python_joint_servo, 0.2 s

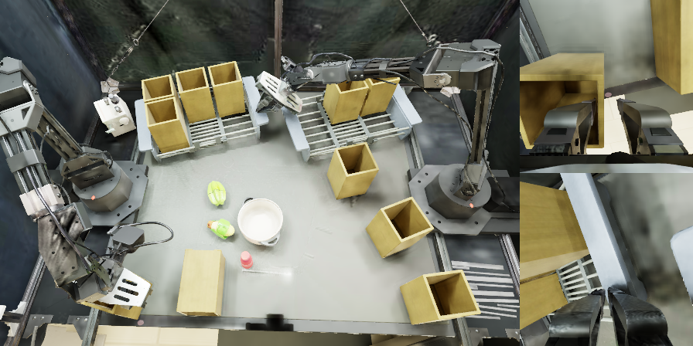R joints -31 25 4 25 25 51, 252 54 95, 13 62 -77, -14 -76 -64, 2. L joints -63 0 28 0 64 -137, -288 316 110, -2 -1 -100, -23 -97 2, 24. Camera -380 9 831, 49 4 -87, 4 -100 -3
right.servo_j([-0.534, 0.433, 0.065, 0.432, 0.442, 0.894])
right.gripper.move(0.002)
left.servo_j([-1.095, -0.009, 0.484, 0.009, 1.117, -2.386])
left.gripper.move(0.024)

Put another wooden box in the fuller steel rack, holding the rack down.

right.servo_j([-0.536, 0.449, 0.091, 0.421, 0.452, 0.903])
right.gripper.move(0.003)
left.servo_j([-1.095, -0.011, 0.498, 0.012, 1.112, -2.387])
left.gripper.move(0.000)
